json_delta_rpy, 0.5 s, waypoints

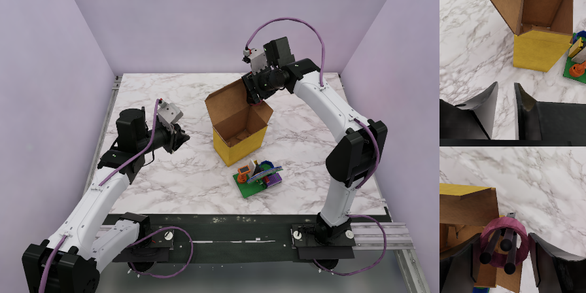R 447 -84 219, 52 40 -76, 62 -79 1, 57. L 285 156 218, 62 -69 -36, -74 -67 1, 20. Camera -107 49 848, 48 -1 -88, -1 -100 0

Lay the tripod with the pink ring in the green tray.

{"right": {"position": {"x": -2.8, "y": -2.9, "z": 5.0}, "rotation": {"roll": -0.1, "pitch": 0.8, "yaw": 0.1}, "grip": 0.19}, "left": {"position": {"x": 2.3, "y": -9.7, "z": 15.8}, "rotation": {"roll": -5.5, "pitch": 1.0, "yaw": 1.7}, "grip": 0.44}}
